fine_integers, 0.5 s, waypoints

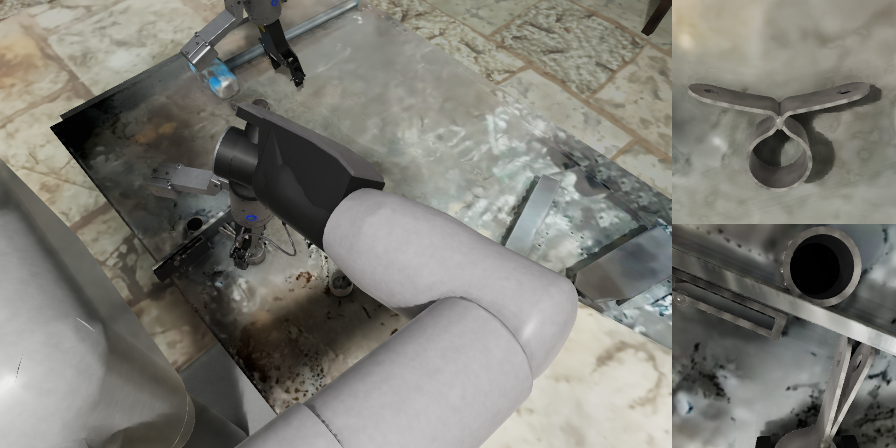R 256 111 17, -8 14 -99, 89 46 0, 36. L 530 351 65, 20 -1 -98, 4 100 0, 59. Camera 129 -237 689, 34 37 -86, 74 -67 0
25607,11134,1701,-15546,-25623,-1248,3646,53027,35076,6458,576,29357,-58,5895

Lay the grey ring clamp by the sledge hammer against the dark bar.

25600,10431,3742,-15356,-25620,-1366,5587,46772,34874,5021,1036,29326,-62,5984
